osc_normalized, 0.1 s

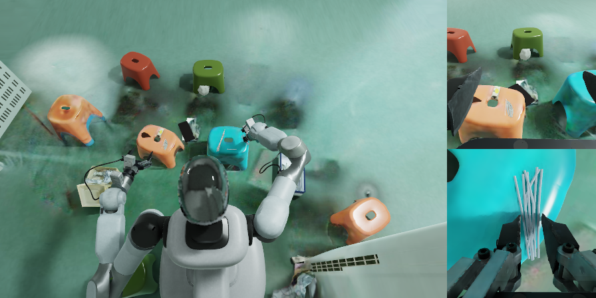R 656 -223 237, 33 14 -93, 44 -90 2, 19. L 418 337 577, 93 -25 -26, -25 -97 1, 92. Camera -157 -40 1678, 46 -2 -89, -2 -100 1

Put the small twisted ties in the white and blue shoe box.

[0.006, 0.006, 0.017, 0.001, -0.004, 0.003, 0.82, 0.000, 0.000, 0.000, 0.000, 0.000, 0.000, -1.00]
